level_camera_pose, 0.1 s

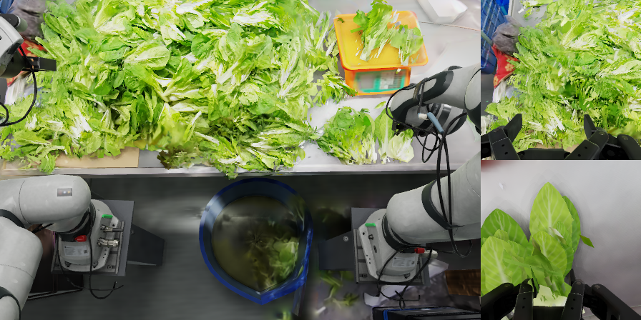R 567 1180 471, -2 100 -9, 97 -1 -26, 43. L -523 814 515, 3 89 45, 100 -1 -5, 89. Camera 1193, 0 95 31, 100 0 0
R642795368498600491597499474043 L369703379503589545600499495089

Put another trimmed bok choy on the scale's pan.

R641795367498600492596500473022
